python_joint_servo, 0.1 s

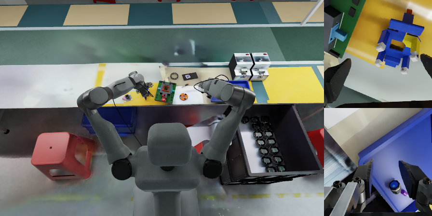R joints -106 -71 34 92 90 -30 -13, 582 -385 80, 34 -35 -88, 80 -39 46, 37. L joints 116 67 -65 -87 -9 -13 33, 632 135 100, 43 -12 -89, -34 90 -28, 89. Camera -160 26 1257, 47 -1 -88, -2 -100 0
right.servo_j([-1.855, -1.237, 0.585, 1.613, 1.569, -0.516, -0.228])
right.gripper.move(0.037)
left.servo_j([2.028, 1.161, -1.127, -1.526, -0.153, -0.219, 0.581])
left.gripper.move(0.089)

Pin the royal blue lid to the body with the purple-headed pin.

right.servo_j([-1.884, -1.257, 0.495, 1.525, 1.438, -0.423, -0.366])
left.servo_j([2.028, 1.201, -1.102, -1.558, -0.077, -0.175, 0.578])
